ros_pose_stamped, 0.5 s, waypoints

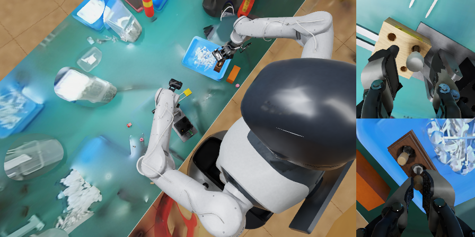R 379 -439 89, 9 26 -96, 94 -34 0, 10. L 435 -25 83, 7 -19 -98, -96 -27 -2, 35. Camera 215 203 1179, 12 -16 -98, -77 -63 1
right_pose: {position: {x: 0.3785, y: -0.4385, z: 0.0895}, orientation: {x: -0.812, y: -0.567, z: -0.111, w: 0.081}}
right_gripper: {position: 0.0103}
left_pose: {position: {x: 0.4345, y: -0.0249, z: 0.0826}, orientation: {x: 0.791, y: -0.603, z: 0.088, w: 0.055}}
left_gripper: {position: 0.0351}

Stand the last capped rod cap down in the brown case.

right_pose: {position: {x: 0.3786, y: -0.4380, z: 0.0776}, orientation: {x: -0.812, y: -0.568, z: -0.111, w: 0.081}}
right_gripper: {position: 0.0000}
left_pose: {position: {x: 0.4328, y: -0.0254, z: 0.0803}, orientation: {x: 0.790, y: -0.604, z: 0.088, w: 0.056}}
left_gripper: {position: 0.0330}
